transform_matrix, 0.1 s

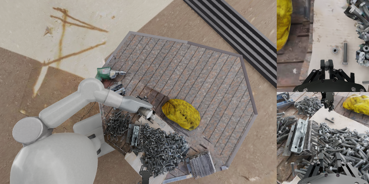R 369 -247 175, 43 77 -47, 87 -49 1, 24. L 548 14 55, 21 -35 -91, -85 -52 0, 7. Camera 474 155 970, 4 11 -99, 93 -38 0
right matrix: 0.223 0.874 0.431 0.369 0.412 -0.485 0.771 -0.247 0.884 0.006 -0.468 0.175; gripper: 0.024
left matrix: 0.477 -0.853 0.211 0.548 -0.780 -0.522 -0.345 0.014 0.404 0.000 -0.915 0.055; gripper: 0.007

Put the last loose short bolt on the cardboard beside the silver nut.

right matrix: 0.223 0.874 0.432 0.369 0.411 -0.486 0.771 -0.247 0.884 0.005 -0.468 0.175
left matrix: 0.475 -0.856 0.203 0.548 -0.789 -0.516 -0.333 0.014 0.390 -0.002 -0.921 0.047; gripper: 0.000
